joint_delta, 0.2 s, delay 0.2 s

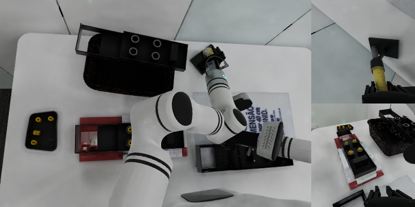R joints -5 79 -129 -115 -110 -37 134, 215 -100 109, 27 65 -71, 92 -39 0, 15. L joints -92 -121 -9 -61 -21 66 196, 480 -79 153, 82 -13 -56, -27 77 -58, 27. Camera 148 208 858, 22 -14 -97, -4 -99 14

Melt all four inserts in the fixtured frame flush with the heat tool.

R500500500500500500500501 L464582394379390614497473
